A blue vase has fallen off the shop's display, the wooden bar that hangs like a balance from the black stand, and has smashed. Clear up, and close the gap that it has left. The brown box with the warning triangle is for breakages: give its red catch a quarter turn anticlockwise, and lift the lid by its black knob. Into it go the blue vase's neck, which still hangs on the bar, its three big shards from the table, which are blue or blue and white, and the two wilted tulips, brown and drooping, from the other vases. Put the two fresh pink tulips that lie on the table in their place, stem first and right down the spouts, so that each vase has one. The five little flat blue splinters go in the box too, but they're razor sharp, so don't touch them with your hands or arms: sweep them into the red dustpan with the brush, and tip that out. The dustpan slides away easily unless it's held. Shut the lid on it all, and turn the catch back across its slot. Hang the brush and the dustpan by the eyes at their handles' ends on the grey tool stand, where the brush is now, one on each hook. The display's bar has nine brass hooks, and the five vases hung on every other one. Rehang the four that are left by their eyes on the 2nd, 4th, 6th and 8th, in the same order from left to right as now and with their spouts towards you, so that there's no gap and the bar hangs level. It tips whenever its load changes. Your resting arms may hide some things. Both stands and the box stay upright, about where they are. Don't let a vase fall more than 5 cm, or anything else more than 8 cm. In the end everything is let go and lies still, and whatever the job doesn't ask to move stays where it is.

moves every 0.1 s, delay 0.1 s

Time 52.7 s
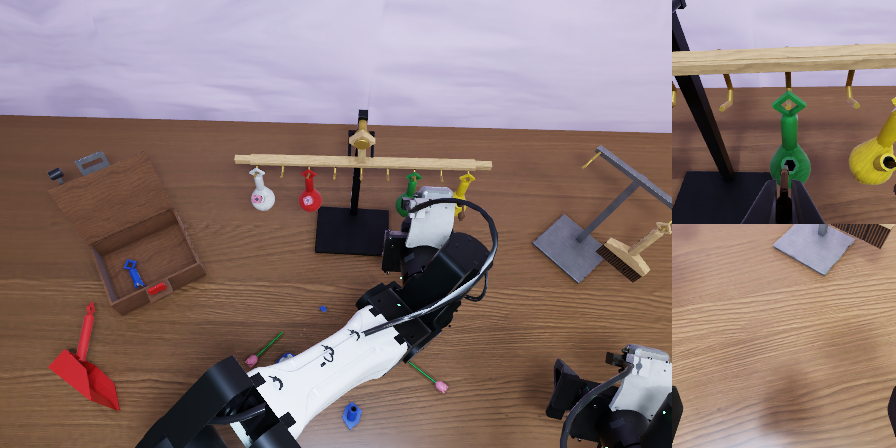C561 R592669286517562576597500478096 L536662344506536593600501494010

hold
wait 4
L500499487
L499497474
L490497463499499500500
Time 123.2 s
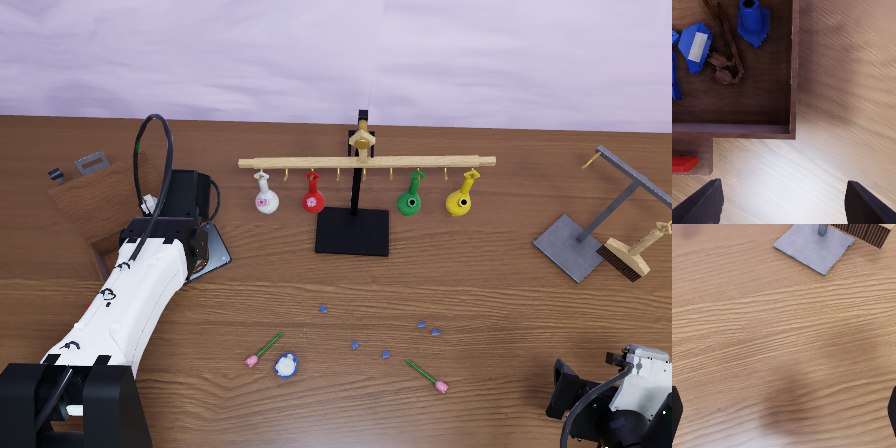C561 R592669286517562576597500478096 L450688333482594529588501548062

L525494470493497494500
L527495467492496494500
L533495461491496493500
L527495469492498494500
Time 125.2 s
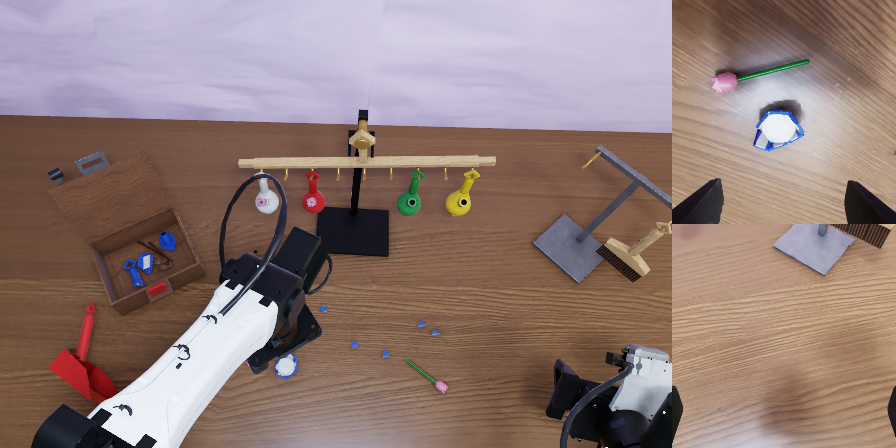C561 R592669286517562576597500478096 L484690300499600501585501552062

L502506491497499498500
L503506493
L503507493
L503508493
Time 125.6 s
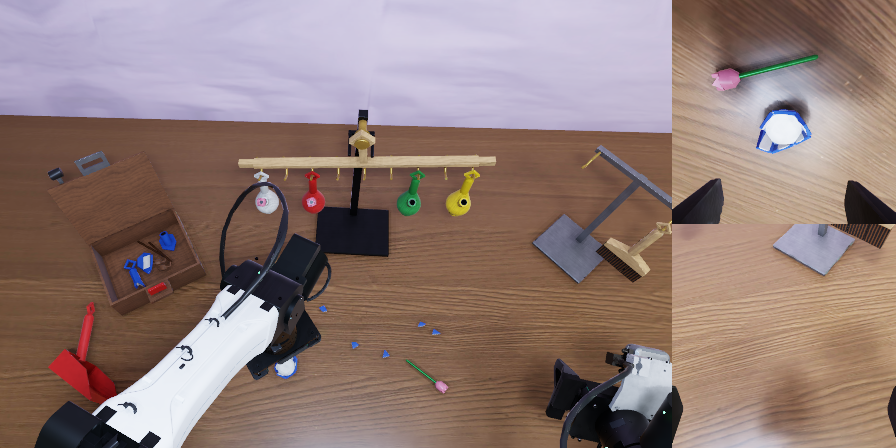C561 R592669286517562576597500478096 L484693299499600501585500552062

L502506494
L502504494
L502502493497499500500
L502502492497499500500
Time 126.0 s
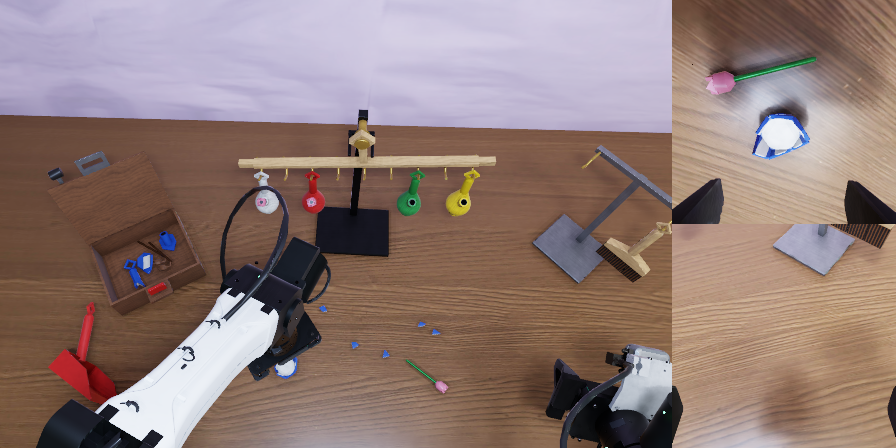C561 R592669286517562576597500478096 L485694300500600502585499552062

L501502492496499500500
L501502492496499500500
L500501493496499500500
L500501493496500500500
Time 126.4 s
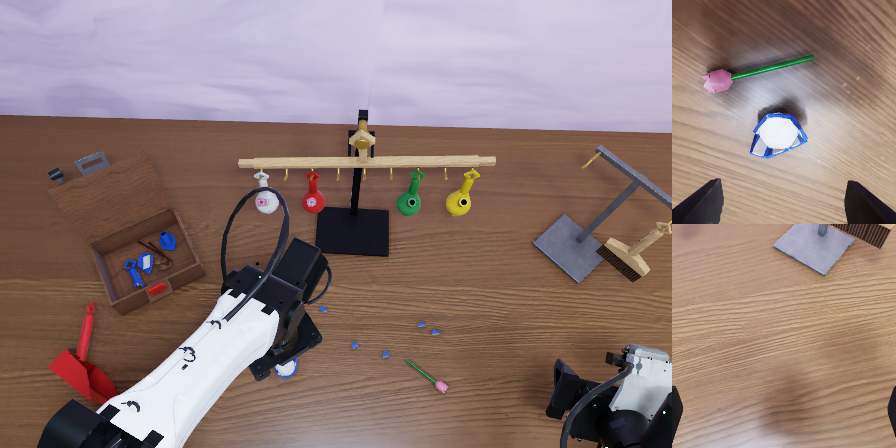C561 R592669286517562576597500478096 L485694299501600501585499553062

L500501494
L500500496
hold
hold
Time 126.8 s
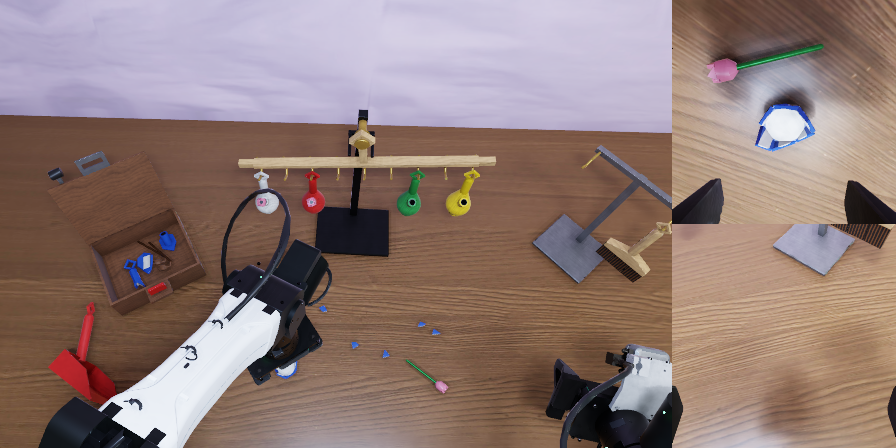C561 R592669286517562576597500478096 L485694297500600498585501553062

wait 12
L500510501
L500520501
L500530500
L499534499
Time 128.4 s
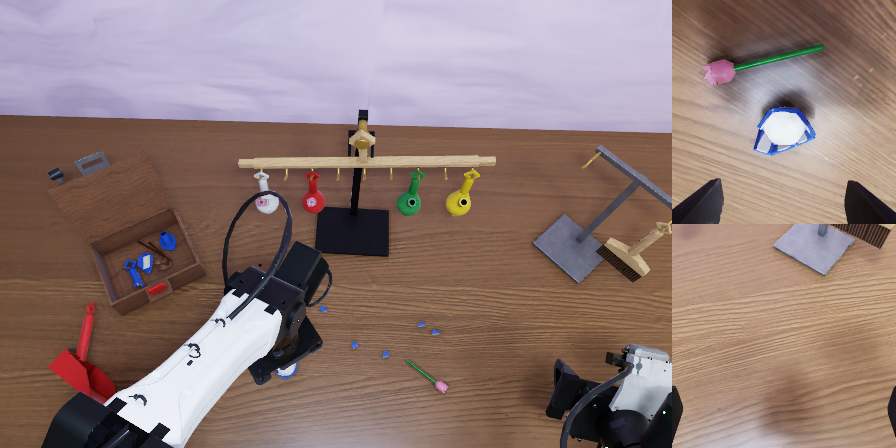C561 R592669286517562576597500478096 L485698297500600497585502553062

L500532501
L502529504503500499500
L502523504503500499500
L501519504503500499500
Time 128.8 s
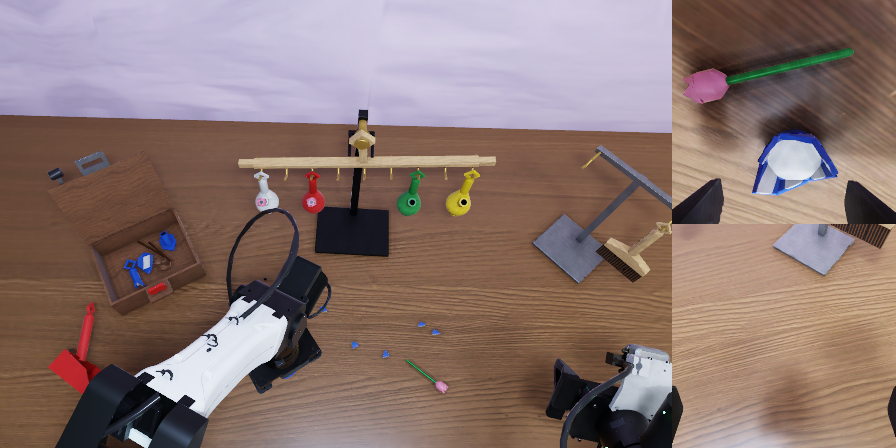C561 R592669286517562576597500478096 L485708296500600496585502553062

L501512503
L501508502
L500505501
L499504499
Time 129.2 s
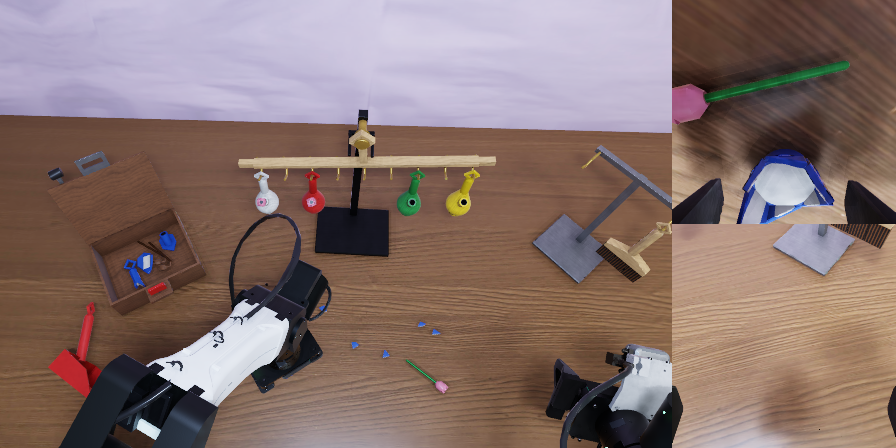C561 R592669286517562576597500478096 L485710298501600498585500553062

L498504498
L498504497
L498503497500500501460
L499502499500500501460
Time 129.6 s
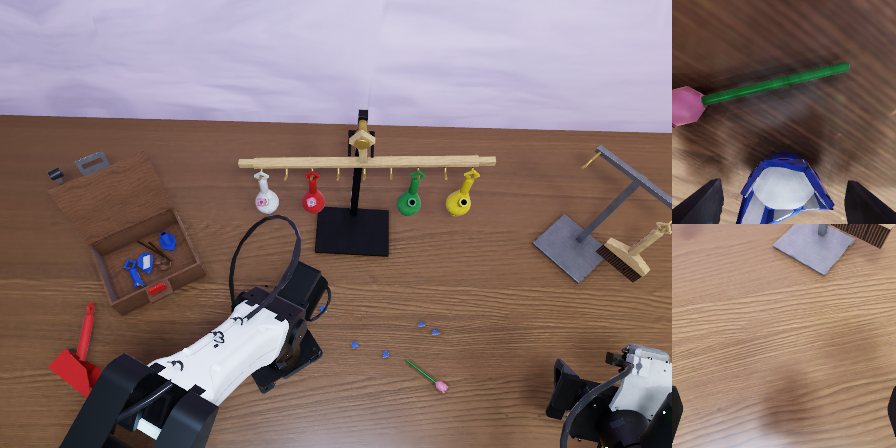C561 R592669286517562576597500478096 L485710297501600498585500553042

L499501500500500501460
L499501500500500501460
L499501500500500501460
L499501500500500501460
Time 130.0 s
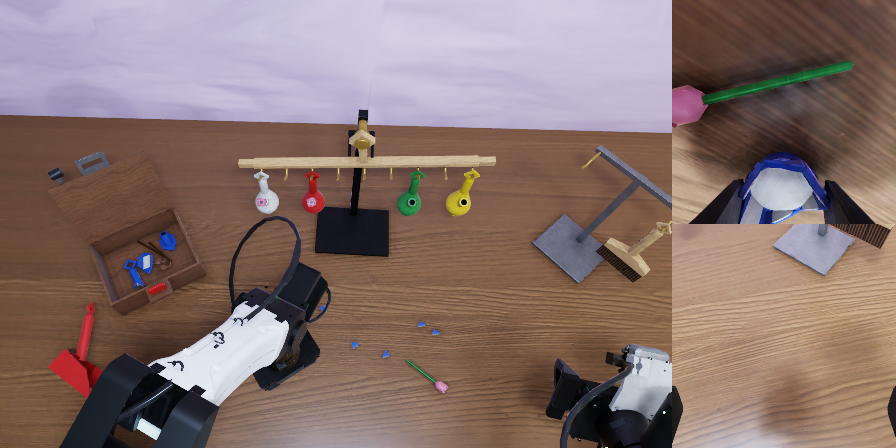C561 R592669286517562576597500478096 L485710297501600498585500553041

L499491500
L499481500
L499471500
L500462502
L501467503
L500477501
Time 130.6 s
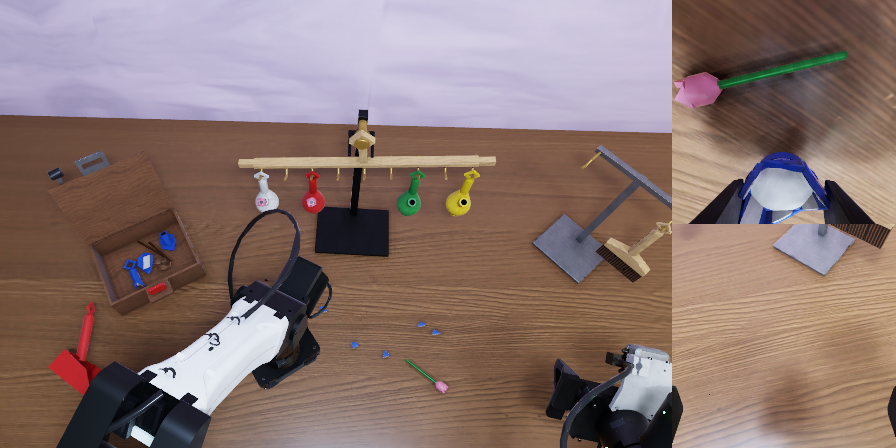C561 R592669286517562576597500478096 L485704297500600498585501552041

L498487499
L498490500
L499490502
L500490504
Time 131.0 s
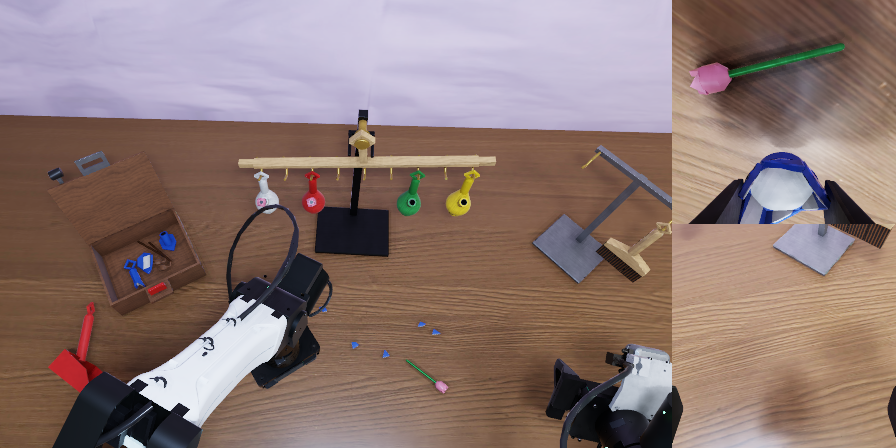C561 R592669286517562576597500478096 L485703296499600496585503552041

L501492504
L501496503
hold
hold
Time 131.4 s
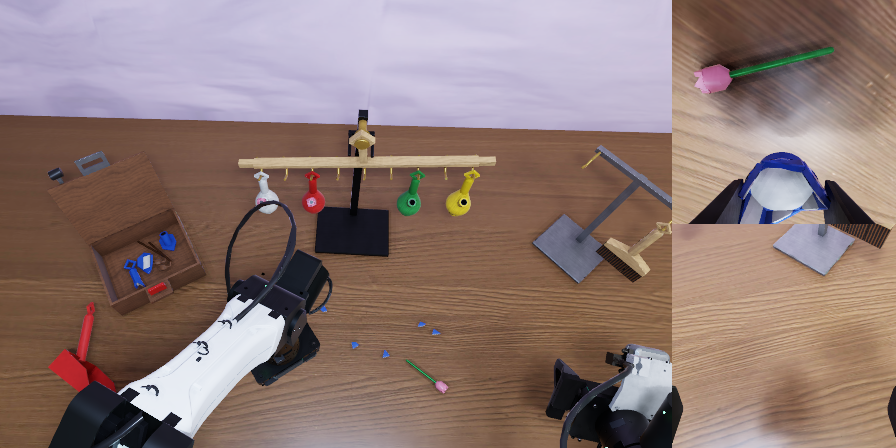C561 R592669286517562576597500478096 L485701297500600498585501552041

hold
L490496508502500501490
L479492516504500502490
L470487524506501503490
L464484528507502503490
L465484527506503504490
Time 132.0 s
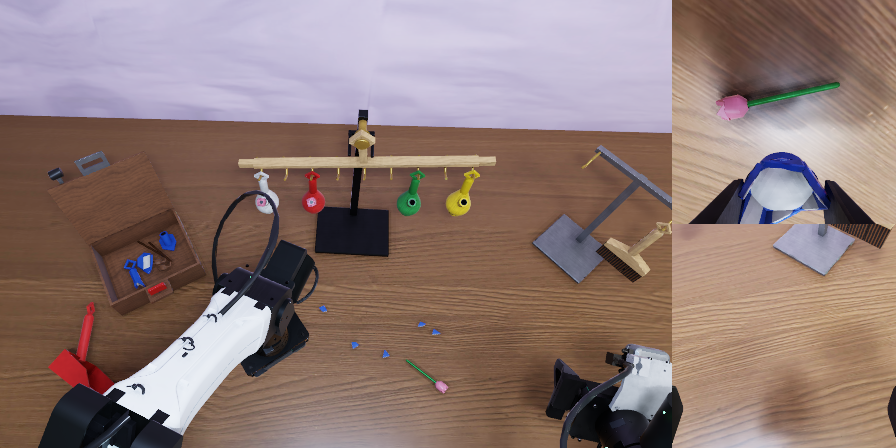C561 R592669286517562576597500478096 L478698303498600503583500555041

L465484526506505504490
L465484526506505505490
L465485525506506505490
L465485526506506505490
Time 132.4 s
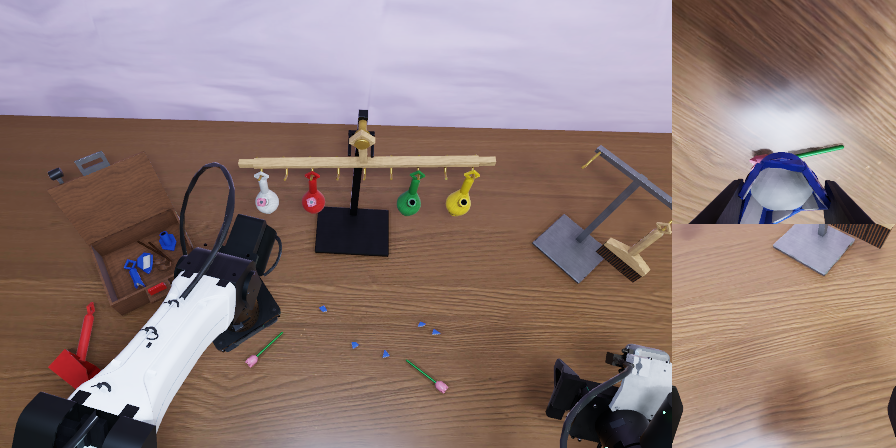C561 R592669286517562576597500478096 L467693312495599509584499555041

L465485526506506505490
L465485527506505505490
L465487527506505505490
L464490528505505505490
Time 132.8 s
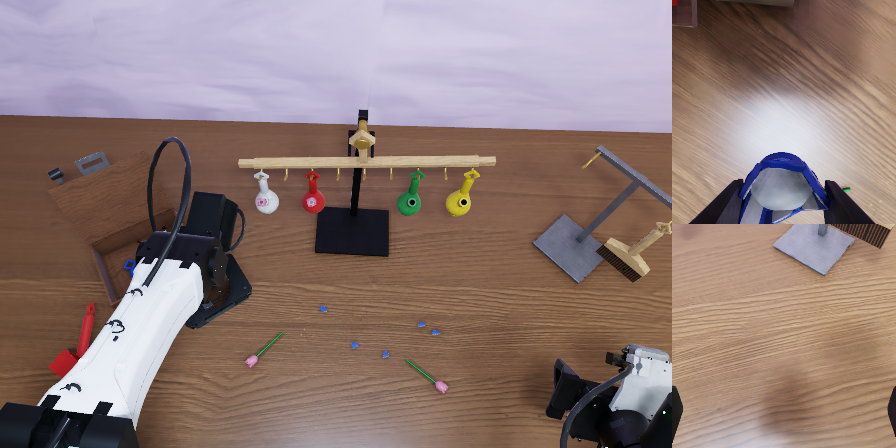C561 R592669286517562576597500478096 L457686320491598517584498554041

L465493528505505505490
L464497530505505506490
L464500531505505506490
L464501533506505506490
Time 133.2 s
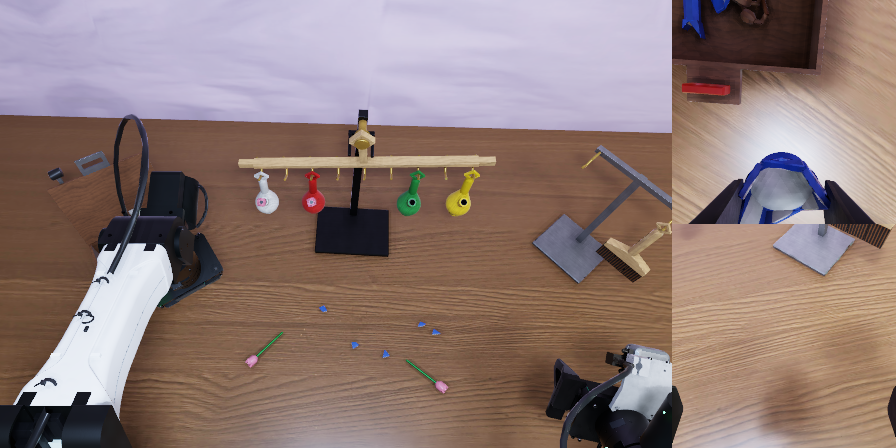C561 R592669286517562576597500478096 L446683327487597522585499553041

L464509535507505505490
L465517535507505505490
L470520532506505504490
L478527529505505503490
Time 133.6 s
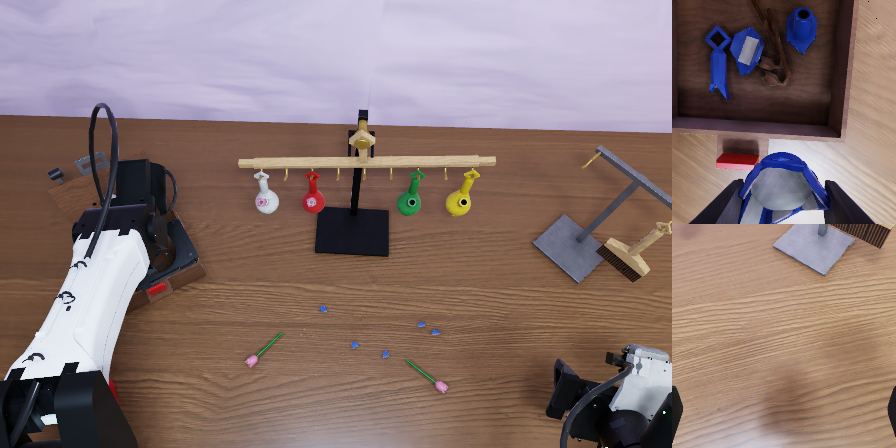C561 R592669286517562576597500478096 L435686334484595526586501551041

L484529527506504503490
L490525523505503502490
L492528517504503501490
L494530511502502501490
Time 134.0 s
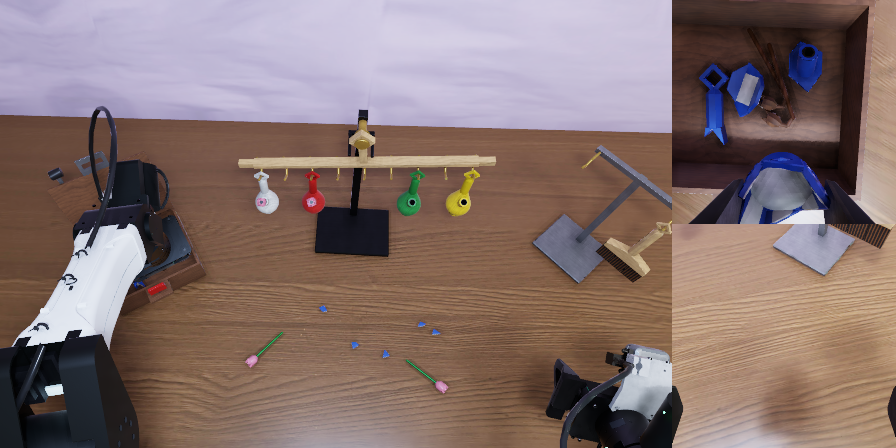C561 R592669286517562576597500478096 L433691340483594530587500550041

L494531508
L495529507
L495524507
L495521506
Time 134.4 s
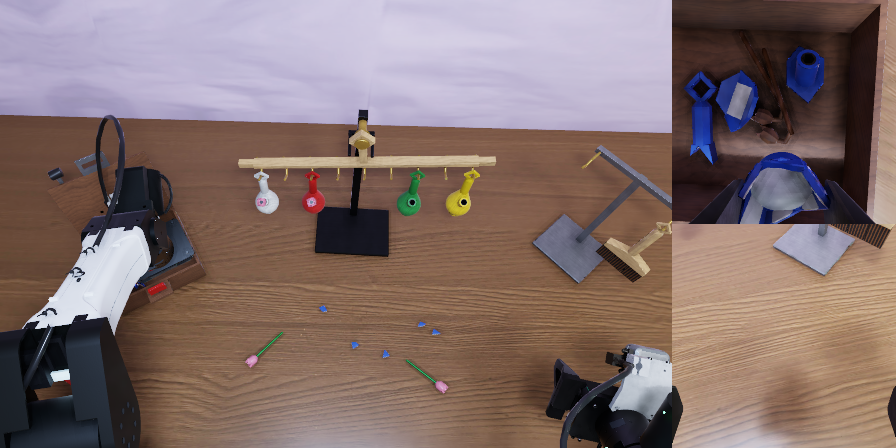C561 R592669286517562576597500478096 L432696342483594530587500549041

L495521504
L496523502
L496524501
L497524501
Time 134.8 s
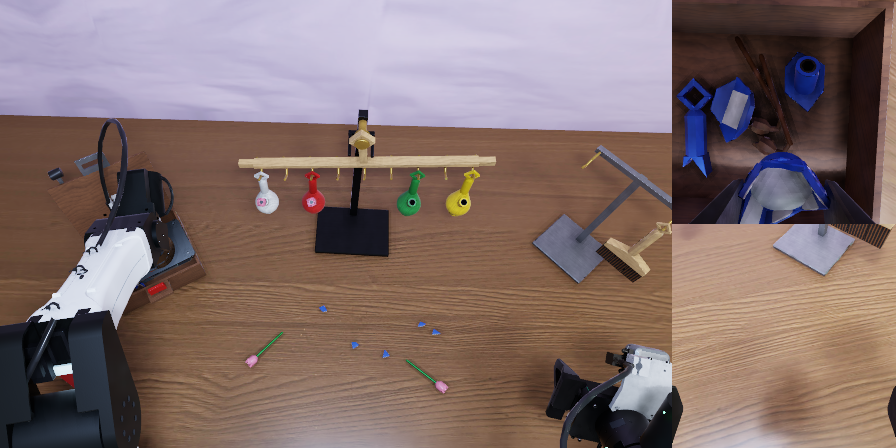C561 R592669286517562576597500478096 L432699342482593531587500549041

L497521501
L497517501
L497515501
L497514501
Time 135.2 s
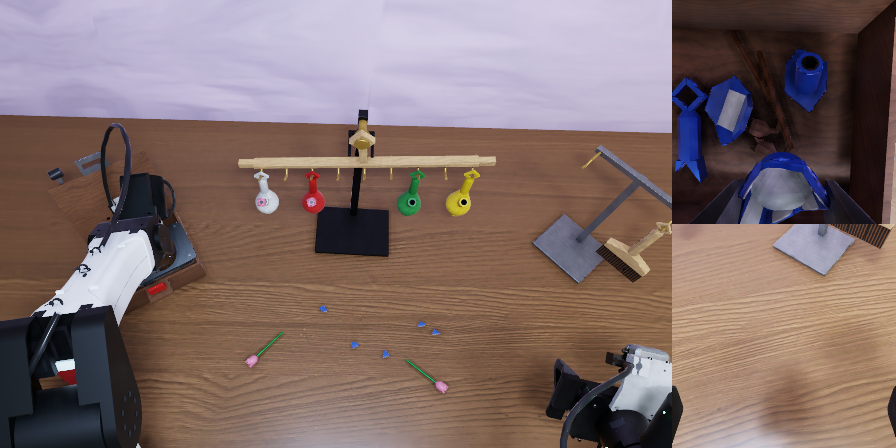C561 R592669286517562576597500478096 L432700343482593531587500549041

L497515500
L497515500
L498513499
L499508500
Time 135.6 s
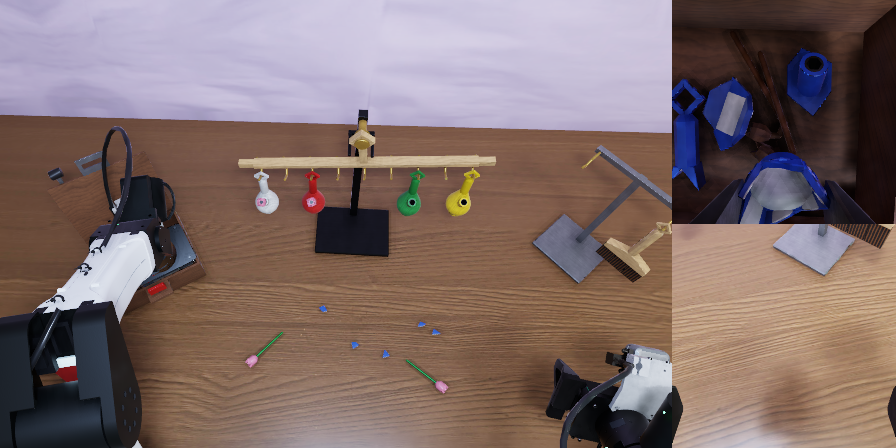C561 R592669286517562576597500478096 L431704342482594530587501549041

L500502502
L500499502
hold
hold
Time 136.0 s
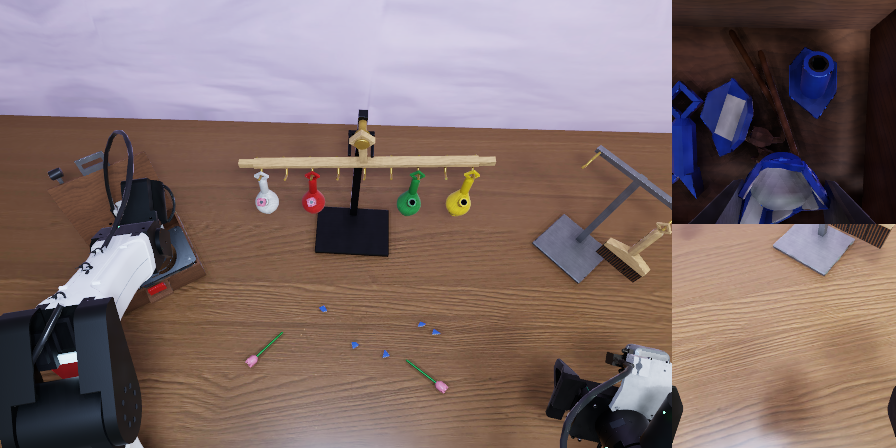C561 R592669286517562576597500478096 L431704343482593531587501548041

hold
hold
L501500500500500499514
L501500499500500500513
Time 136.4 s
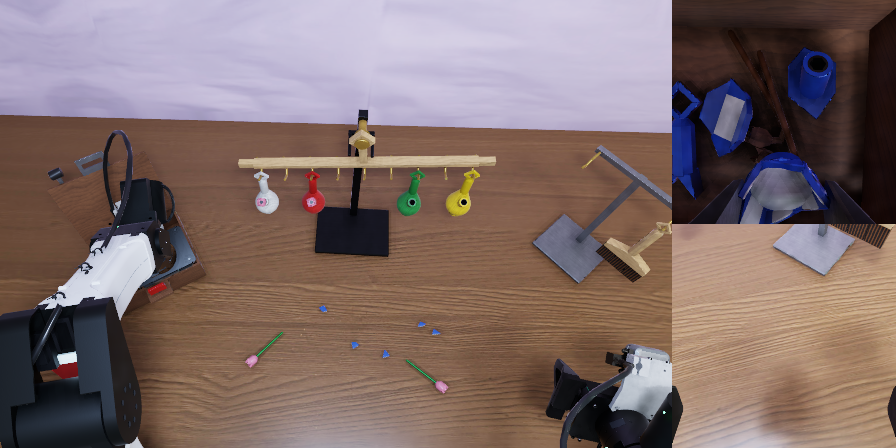C561 R592669286517562576597500478096 L431704343483593531588500548041

L500500499500500500512
hold
hold
hold
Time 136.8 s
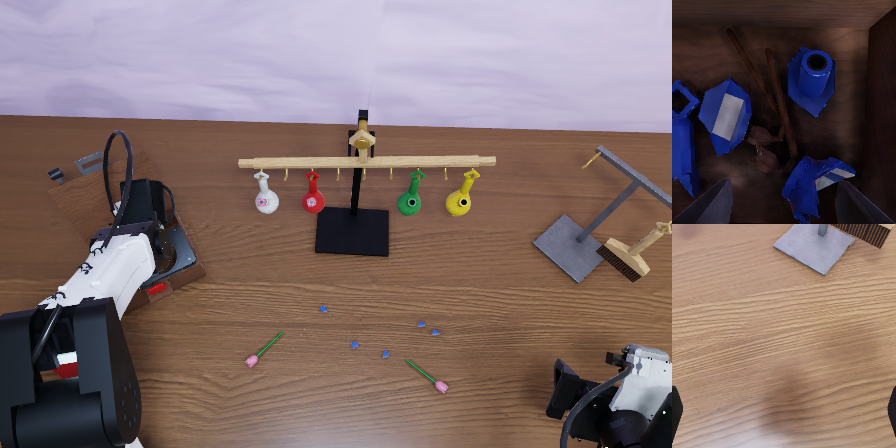C561 R592669286517562576597500478096 L431704343483593531588500548053

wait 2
L503486499
L505474497500501500500
L508459494500502500500
L510444494501503500500
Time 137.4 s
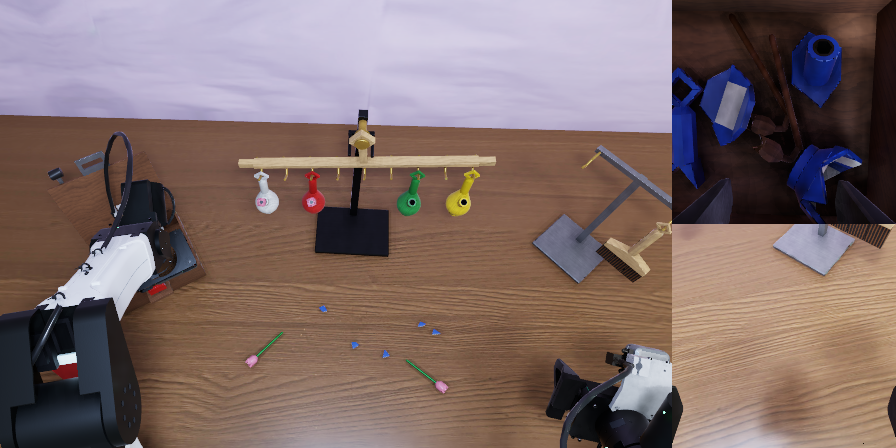C561 R592669286517562576597500478096 L431703340483595527588501548053

L517446493501510501465
L526457488498517501465
L534477481494522501482
L535488479492525500500
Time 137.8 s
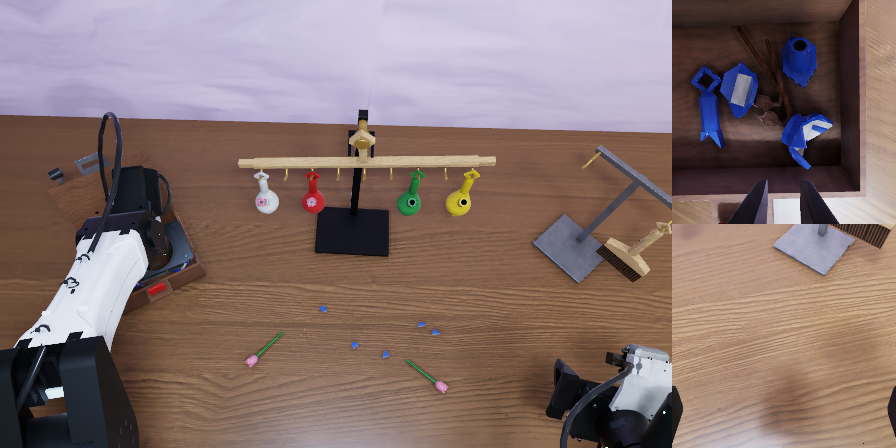C561 R592669286517562576597500478096 L436691337486595529592502538018

L534492478492525500500
L533494477492526501500
L533493477492526501500
L534493477493526501500
